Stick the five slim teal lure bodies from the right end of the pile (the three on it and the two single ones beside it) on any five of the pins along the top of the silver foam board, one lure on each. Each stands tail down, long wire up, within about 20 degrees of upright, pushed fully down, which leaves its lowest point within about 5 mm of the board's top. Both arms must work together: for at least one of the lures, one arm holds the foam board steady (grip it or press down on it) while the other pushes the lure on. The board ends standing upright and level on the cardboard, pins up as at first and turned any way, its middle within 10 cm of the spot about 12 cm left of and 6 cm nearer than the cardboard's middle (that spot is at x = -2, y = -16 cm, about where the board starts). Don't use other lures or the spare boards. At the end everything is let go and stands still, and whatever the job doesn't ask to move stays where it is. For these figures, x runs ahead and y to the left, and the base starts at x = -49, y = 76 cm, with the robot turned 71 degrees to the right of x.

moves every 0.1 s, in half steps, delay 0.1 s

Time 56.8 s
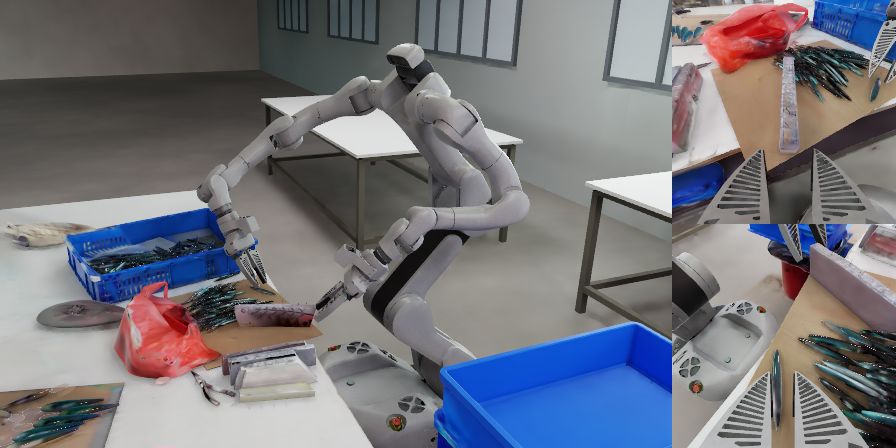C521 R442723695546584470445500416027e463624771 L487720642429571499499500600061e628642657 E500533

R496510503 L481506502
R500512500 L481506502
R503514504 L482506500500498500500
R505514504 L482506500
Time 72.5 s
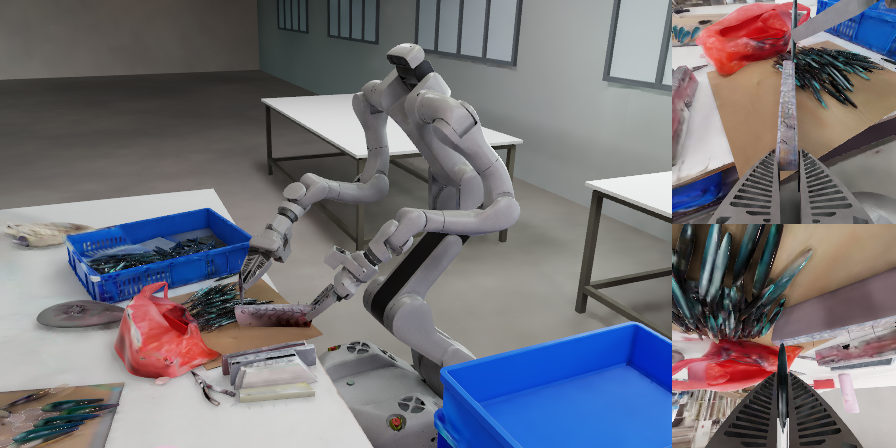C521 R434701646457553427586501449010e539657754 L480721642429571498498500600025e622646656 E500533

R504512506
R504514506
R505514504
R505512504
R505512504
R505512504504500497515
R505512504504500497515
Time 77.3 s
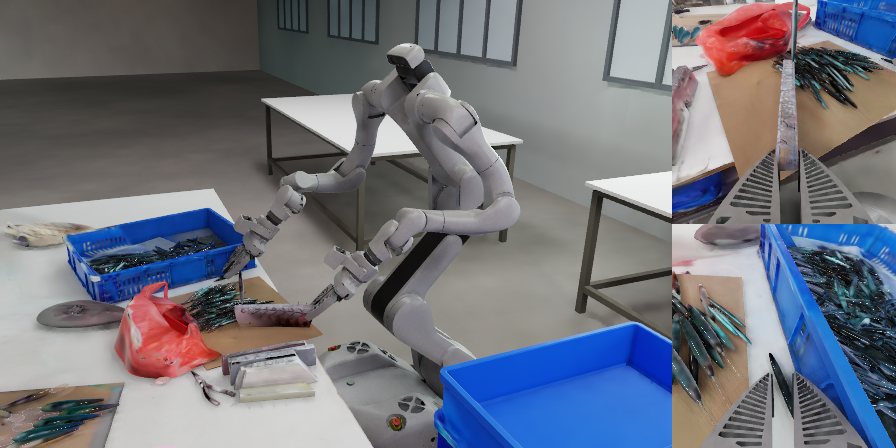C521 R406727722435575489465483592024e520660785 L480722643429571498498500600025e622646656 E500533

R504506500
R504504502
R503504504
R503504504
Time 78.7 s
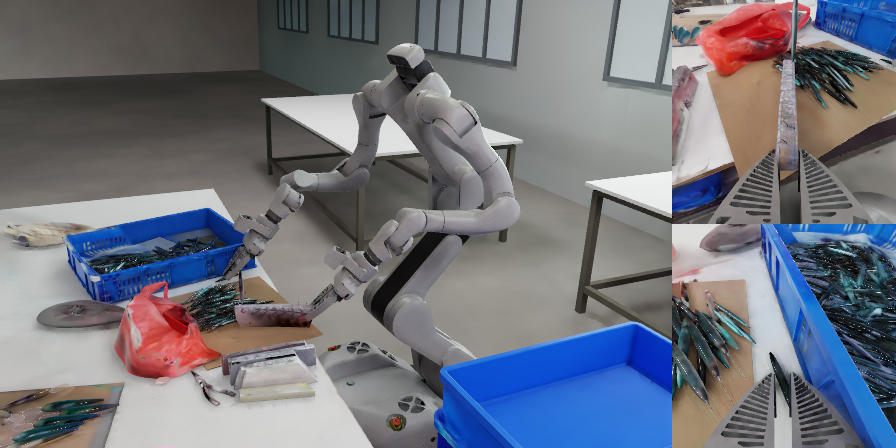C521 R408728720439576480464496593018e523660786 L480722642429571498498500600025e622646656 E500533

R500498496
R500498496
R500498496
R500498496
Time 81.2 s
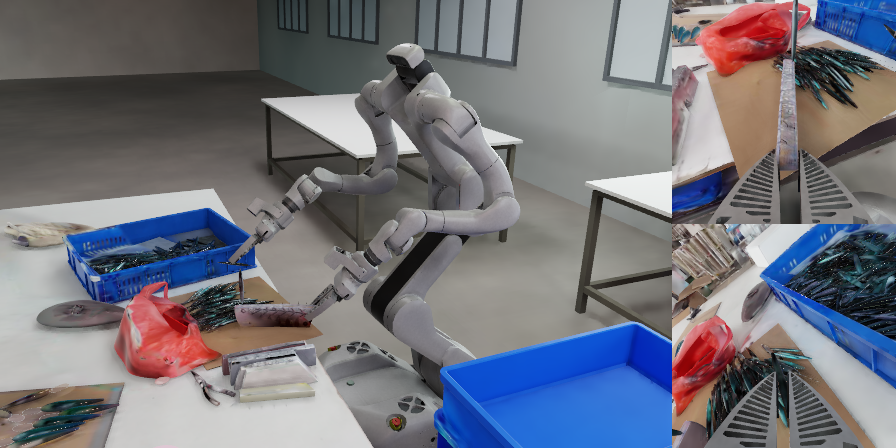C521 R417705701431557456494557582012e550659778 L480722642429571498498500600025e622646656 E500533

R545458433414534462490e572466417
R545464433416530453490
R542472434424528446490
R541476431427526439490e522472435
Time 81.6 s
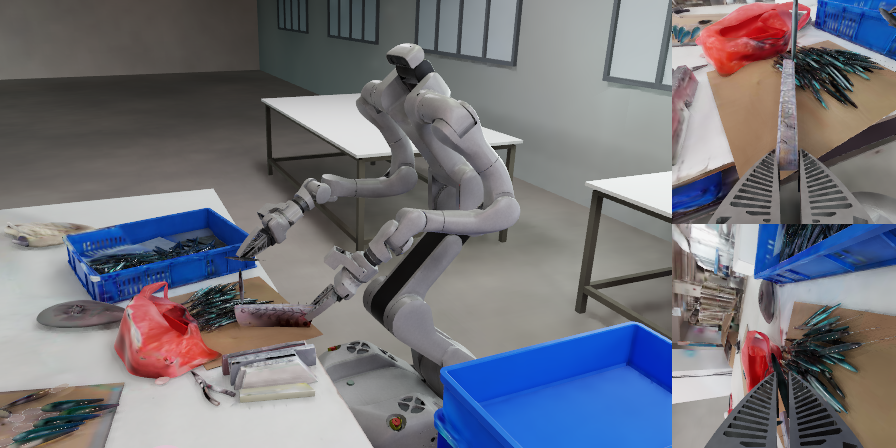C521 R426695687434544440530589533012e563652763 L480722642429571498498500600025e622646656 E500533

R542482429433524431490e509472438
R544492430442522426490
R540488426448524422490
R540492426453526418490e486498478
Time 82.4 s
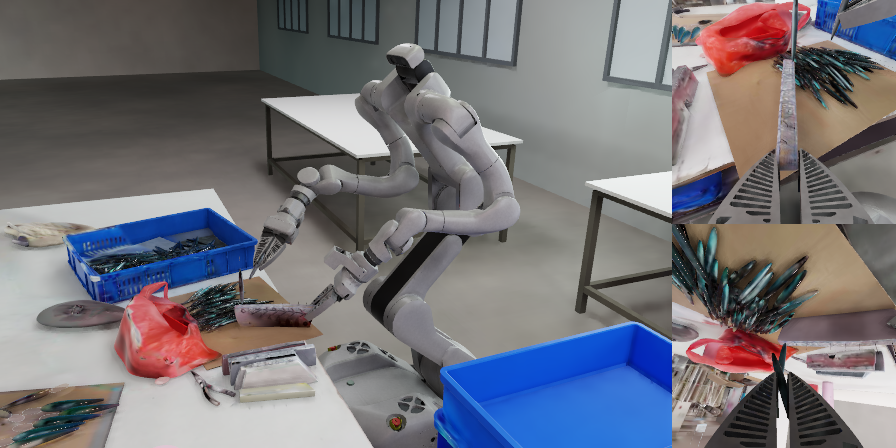C521 R444693660459555427590512459012e560647744 L480722642429571498498500600025e622646656 E500533

R519510436490522442490e423510466
R505512447496516461490e431506474
R492514461500508482490
R489514468
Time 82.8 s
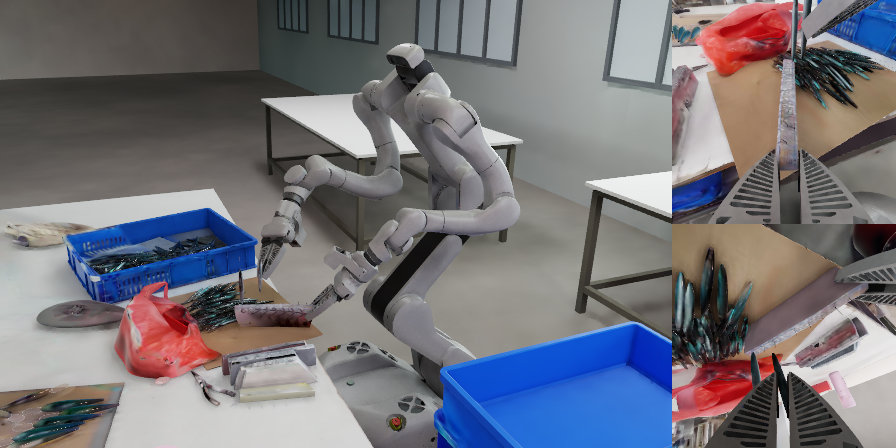C521 R448695648471563428581476447012e548648738 L480722642429571498498500600025e622646656 E500533

R492510480
R495502491e489504504
R496500498e493506506
hold
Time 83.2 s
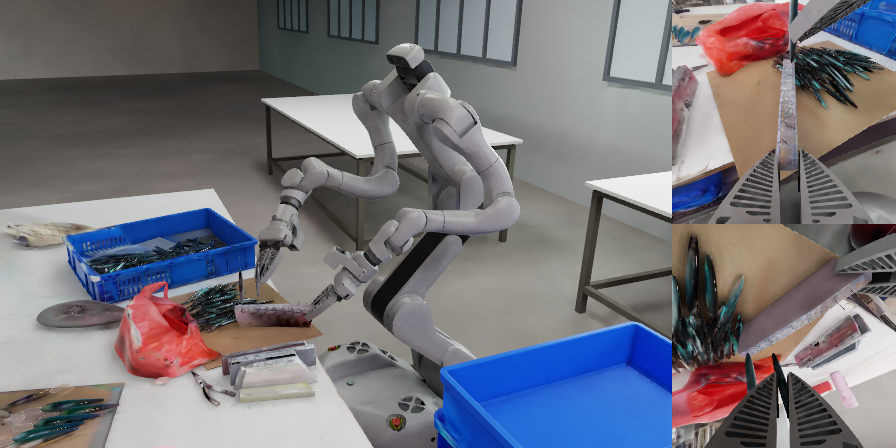C521 R447697645471563428581475446012e545647736 L480722642429571498498500600025e622646656 E500533

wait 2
R500502500
R502508501
R503512499
R505514498e489518523
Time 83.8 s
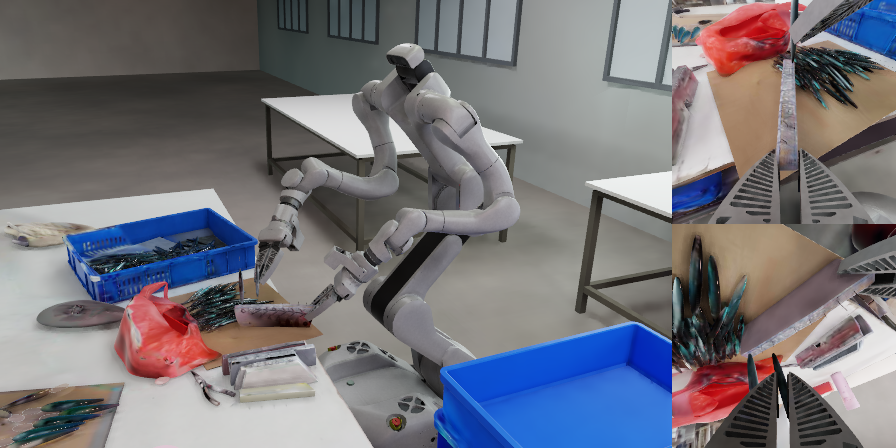C521 R446697645471563428581476446012e545648737 L480722642429571498498500600025e622646656 E500533

R505514498e484522528
R498516508
R496508503
R493506501
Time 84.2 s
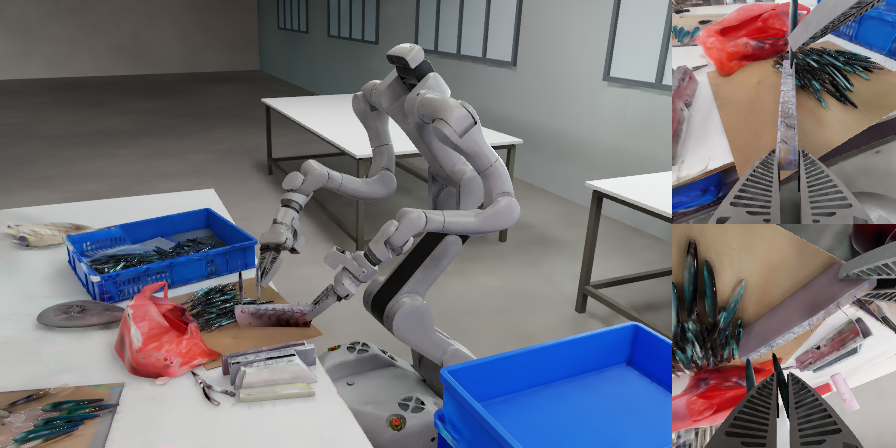C521 R447699645471563428581475446011e544650741 L480722642429571498498500600025e622646656 E500533

R496508498e485510513
R502508496e489512515
R499510502
R498508499
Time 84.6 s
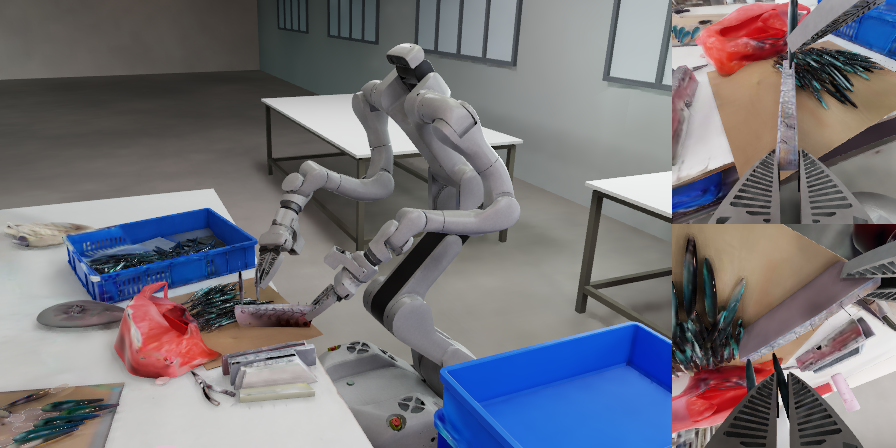C521 R446700644471563428581476446011e542652742 L480722642429571498498500600025e622646656 E500533

R498506499
R498504499
hold
hold
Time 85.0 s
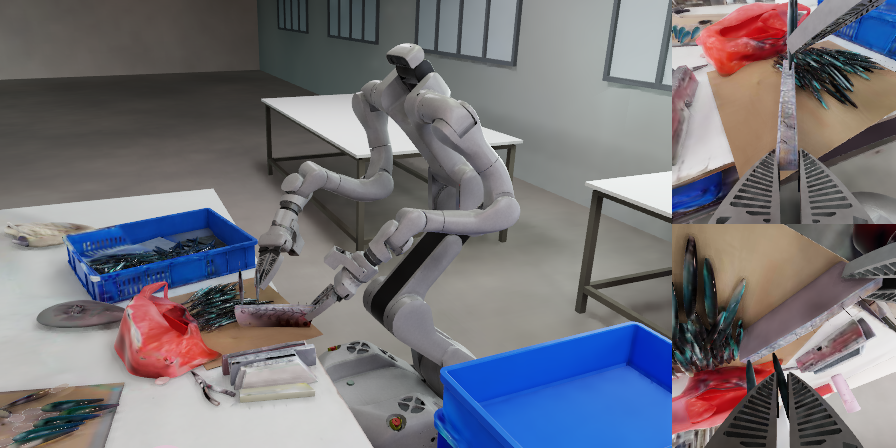C521 R446701644471563428581476446011e542652742 L480722642429571498498500600025e622646656 E500533

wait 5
R501508503
R501516503
R501522503
R503524504e495510515
R504516502e493508514
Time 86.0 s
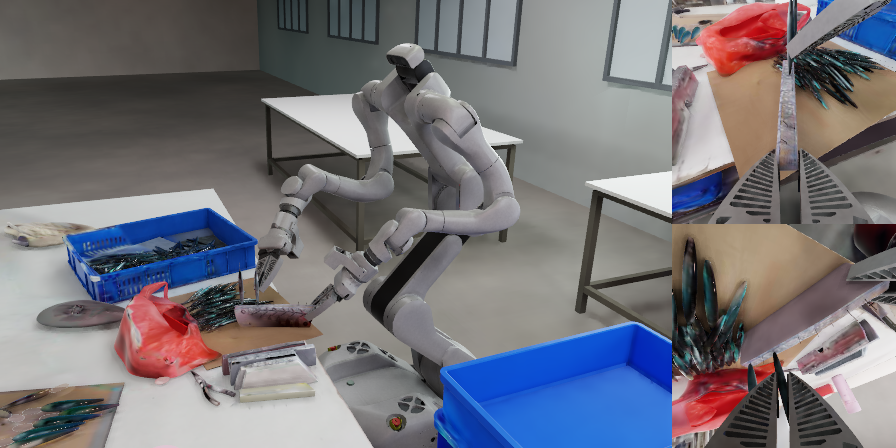C521 R446703644471562428581475446011e542652743 L480722642429571498498501600025e622646656 E500533

R504514506
R500500500500500500490
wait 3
R500502500500500500514
R500502500500500500512
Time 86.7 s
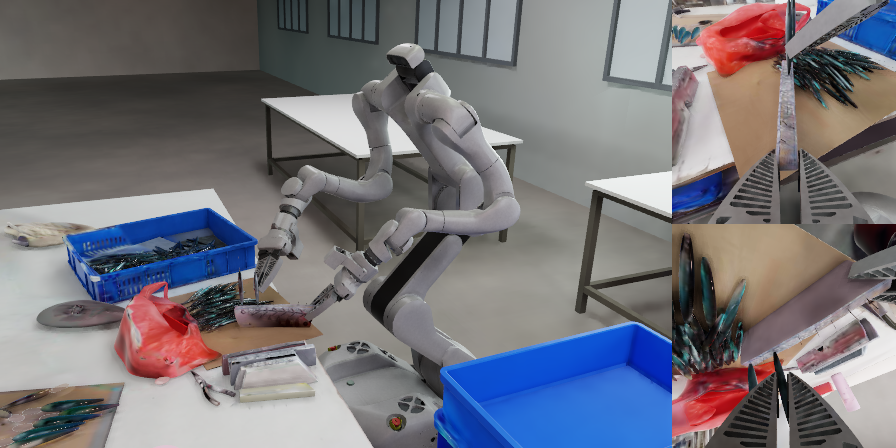C521 R446703643471562427581475447011e541653744 L480722642429571498498501600025e622646656 E500533

R502500501500500500511
hold
R502486519503494508500
R504472537504488515500
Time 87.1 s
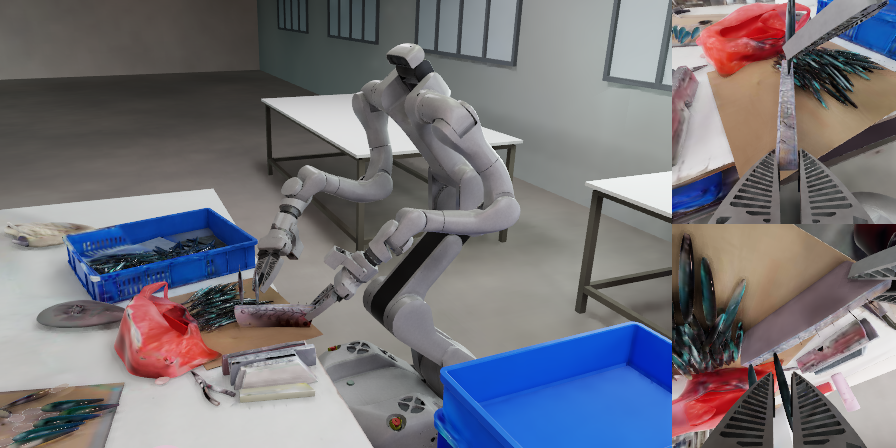C521 R446702644471561427581476447022e541654746 L480722642429571498498501600025e622646656 E500533

R498474552511476532500
R490480555518466546500
R473482556523454564500
R463482555527448575500
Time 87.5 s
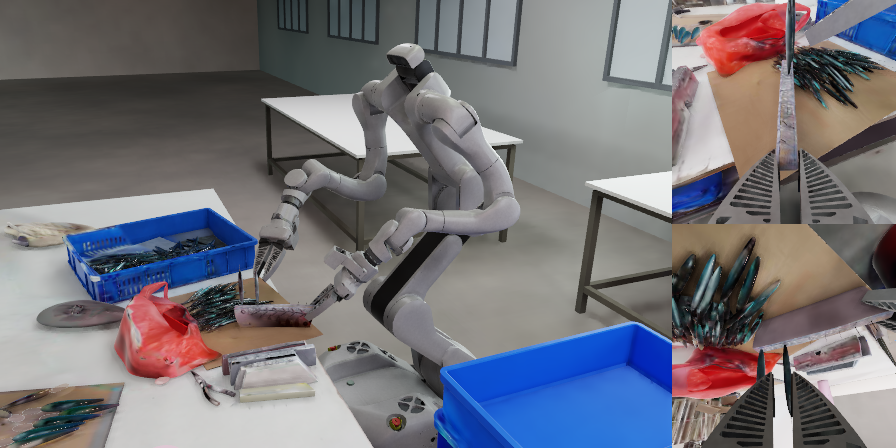C521 R445696652470559425593501463022e536659762 L480722642429571498498501600025e622646656 E500533

R461488555530444581500
R464492554533442580500
R465500554536442579500
R464502552537442577500
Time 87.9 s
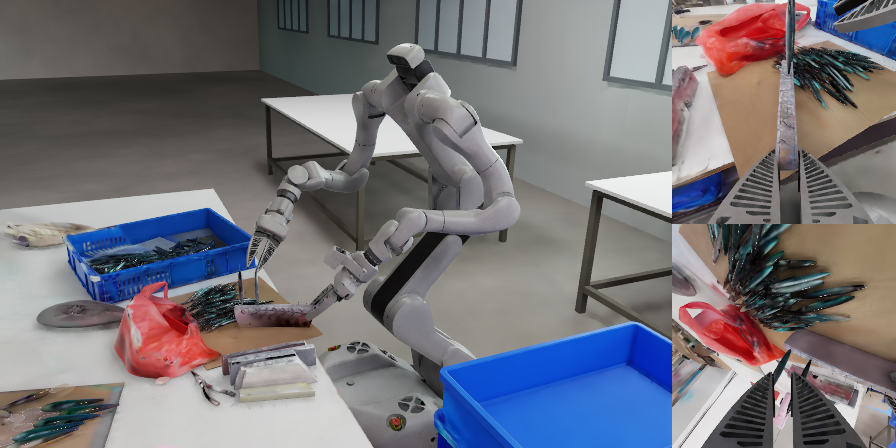C521 R438693661467557425584554504022e522659788 L480722642429571498498501600025e622646656 E500533

R464510552537442575500
R461514555539442576500
R461520555542442575500
R461524555544442572500
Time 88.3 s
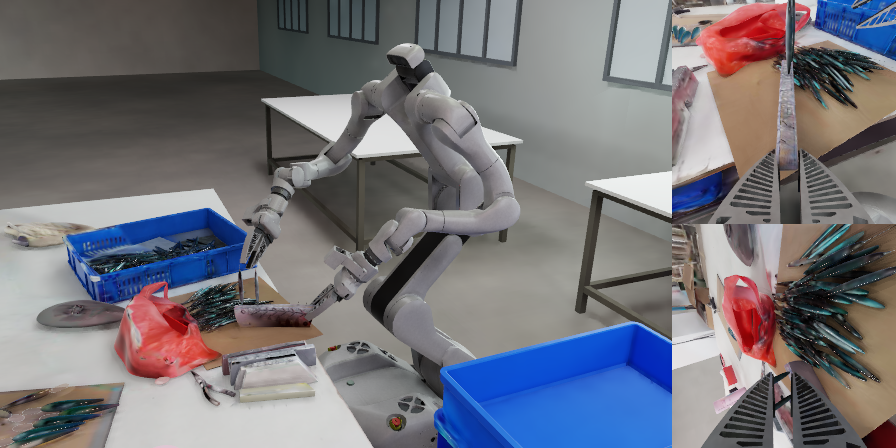C521 R432694670467558426535580548022e506650806 L480722642429571498498501600025e622646656 E500533

R459526554544440570500
R457528553545440568500
R457532553544438565500
R458536551545436563500
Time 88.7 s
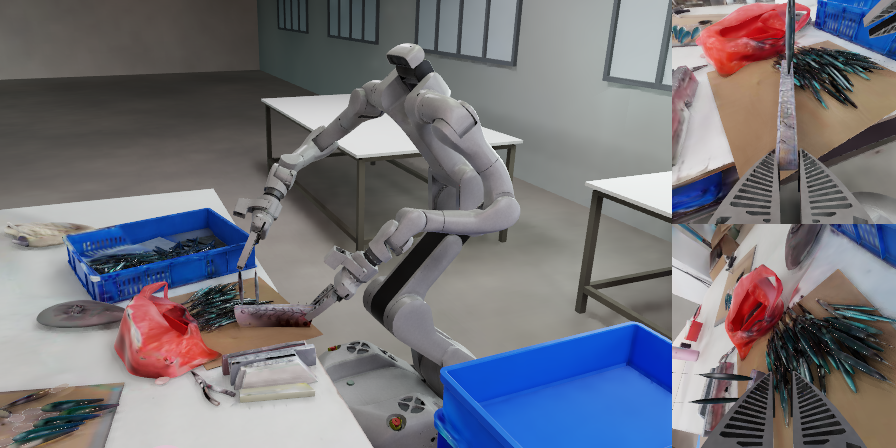C521 R426701680468564431472563572022e494639814 L480722642429571498498501600025e622646656 E500533

R458540551546436557500e454470494
R457540548545436554500
R467544542539446545500
R471540533532456535500
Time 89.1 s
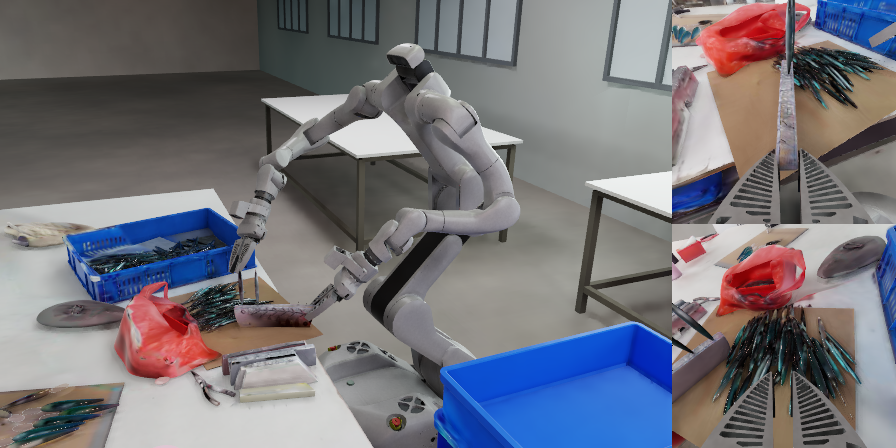C521 R420710689471573438423520560022e486633813 L480722642429571498498501600025e622646656 E500533

R477534520520472523500
R482530509511484514500
R490518502506492507500
R493502497
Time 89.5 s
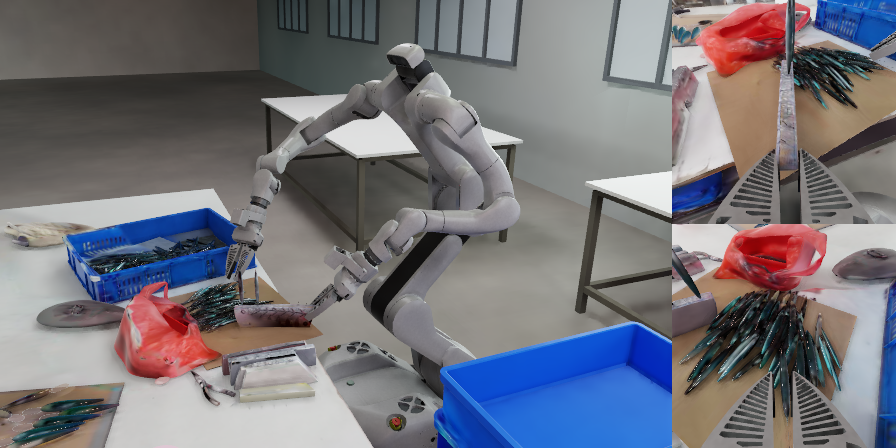C521 R417717694471577442411501546022e483632812 L480722642429571498498501600025e622646656 E500533

R495498497
hold
hold
hold
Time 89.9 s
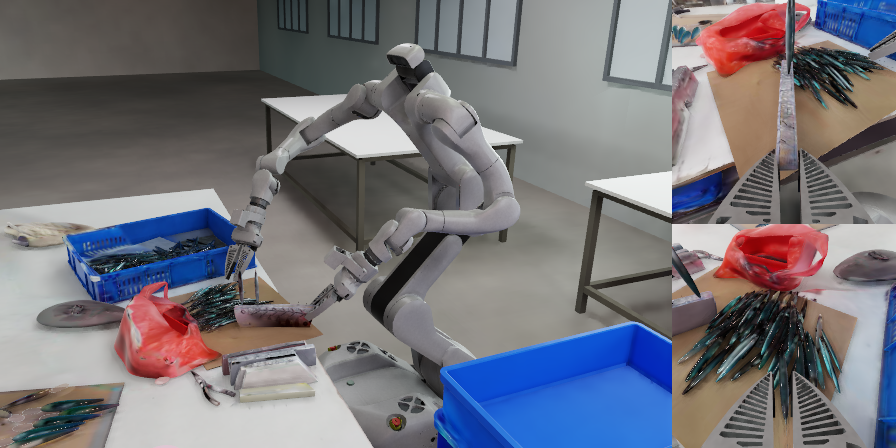C521 R417717694471577442411500545022e483632811 L480722642429571498498501600025e622646656 E500533

hold
hold
R497510496
R498520495500498500500
R500522496
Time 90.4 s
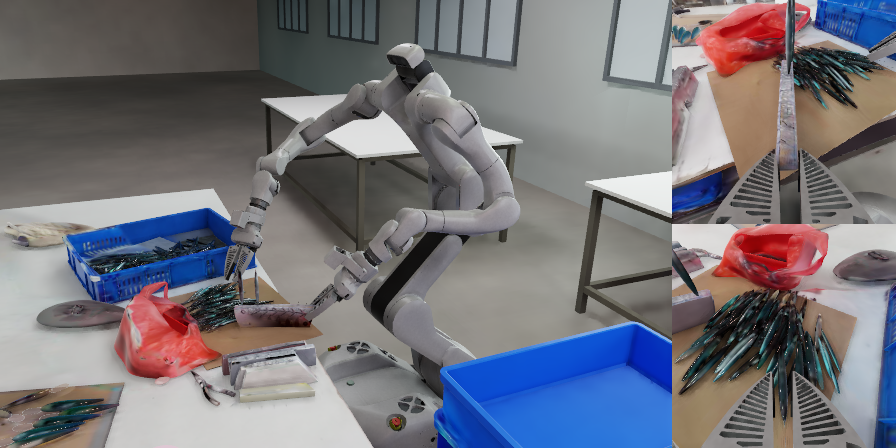C521 R417719693471577443411500545022e483632811 L480722642429571498498501600025e622646656 E500533

R500518496
R501516498
R503516499
R503514499
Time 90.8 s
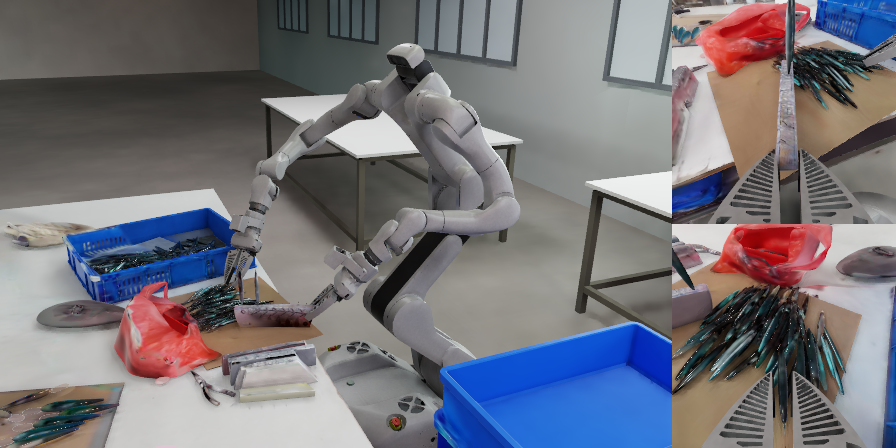C521 R416722693471576442410500544022e483633810 L480722642429571498498501600025e622646656 E500533

R504512500
R504508500
R504506500
R503504499
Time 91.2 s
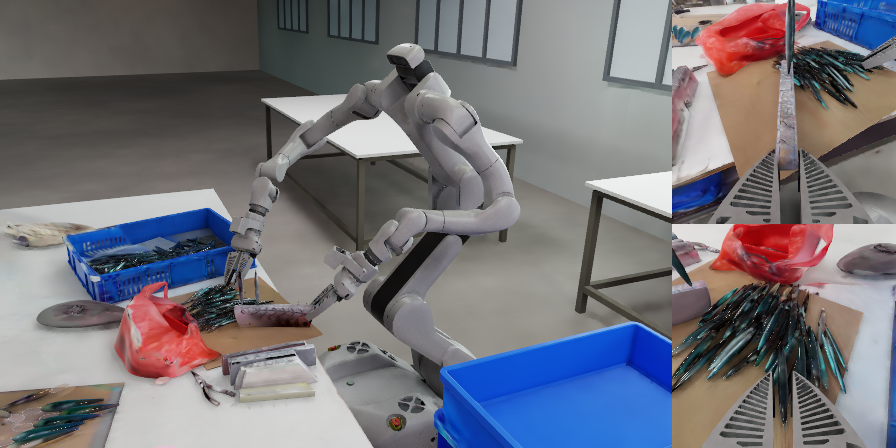C521 R416723693471576442410500545022e483634809 L480722642429571498498501600025e622646656 E500533

R504504502
R504504502
R504504502
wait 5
R500504500
hold
hold
hold
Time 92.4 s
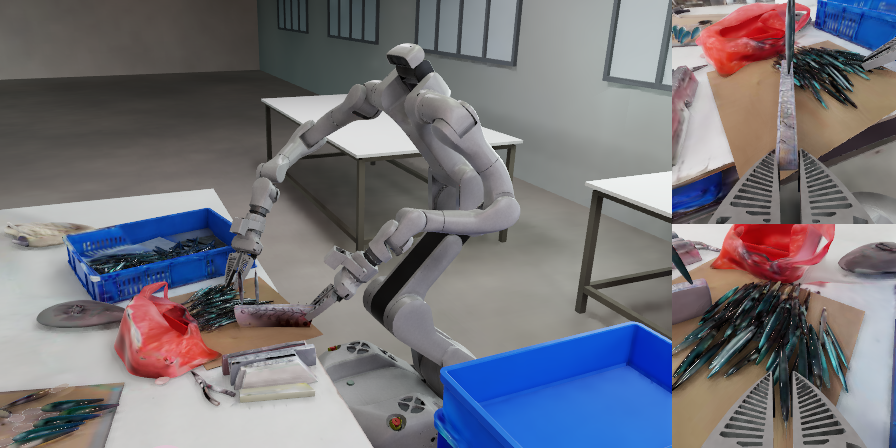C521 R417724693471576442410500544022e484634809 L480722642429571498498501600025e622646656 E500533

hold
R500502500500500500478
R500502500500500500478
R502502501500498500490
R500502500500498500490
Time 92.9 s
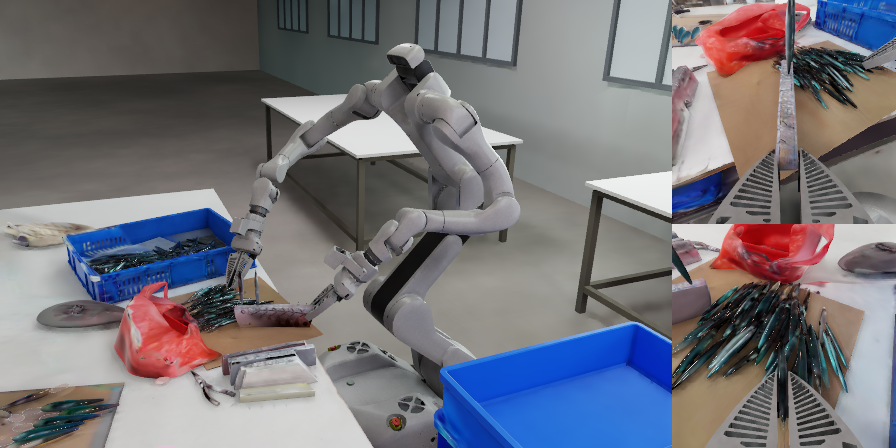C521 R417724693471576442410500544010e484634810 L480722642429571498498501600025e622646656 E500533

R504474495496506494490
R511448490492514489490
R520434481483528481490
R533442476476540471490
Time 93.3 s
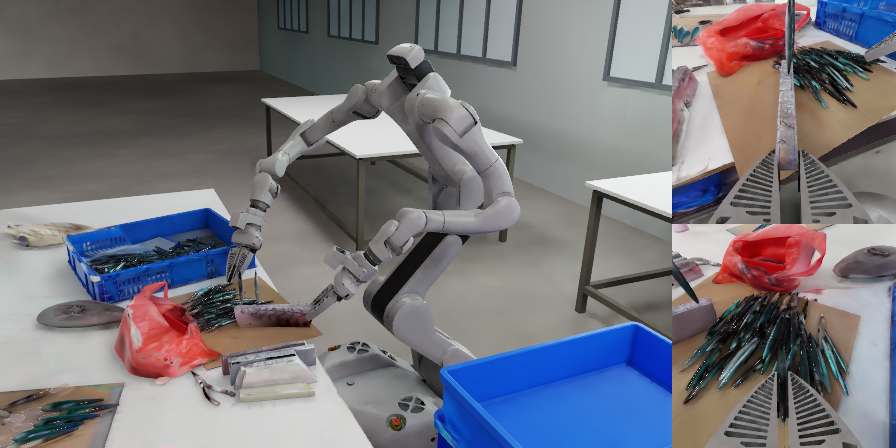C521 R418717691471575440414508551010e484634811 L480722642429571498498501600025e622646656 E500533

R544448468466554460490
R552450460457564451490
R557458458456568444490
R560464458456566439490e587562490
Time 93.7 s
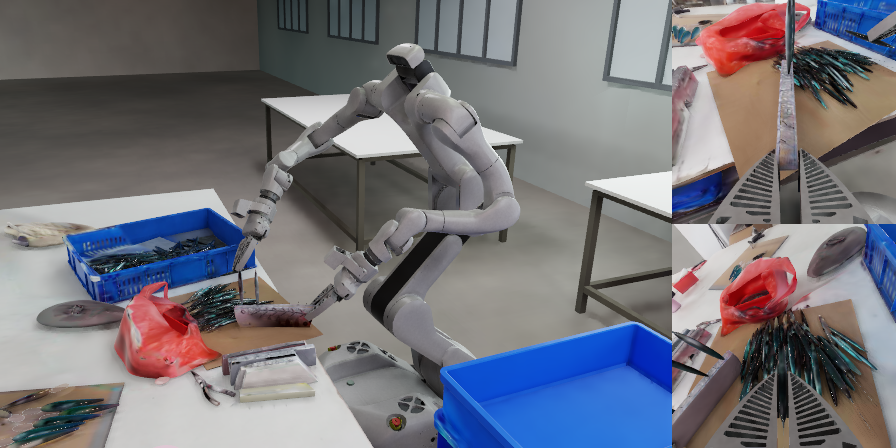C521 R425704684467567434448545572010e492638813 L480722642429571498498501600025e622646656 E500533

R559464455456566439490e597570473
R569472453454564434490
R565470451455564432490
R558470452457564431490
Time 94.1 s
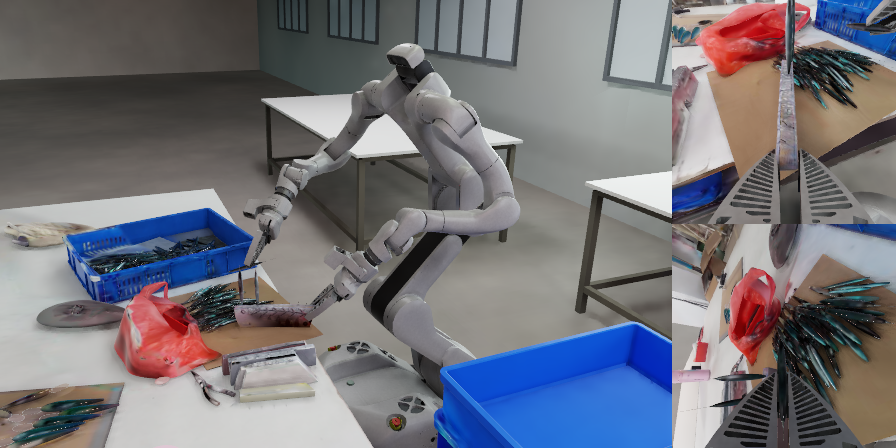C521 R434697675463561430508577563010e510650808 L480722642429571498498501600025e622646656 E500533

R557468450456562430490
R553468448456562428490
R554476450459564428490
R556478447459564428490
